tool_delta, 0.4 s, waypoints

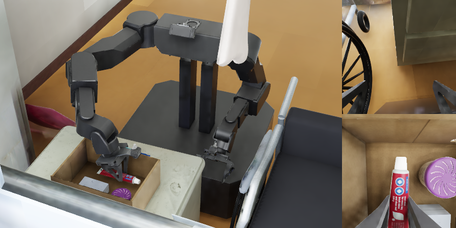R -156 1174 1216, 31 94 -17, -40 -3 -91, 25. L 153 1428 1476, -34 65 -69, -90 0 44, 99. Base. Camera 1230, 0 61 79, 100 0 0

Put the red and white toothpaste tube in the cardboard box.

R492499519500500498495 L500500500500500499500 B500500499
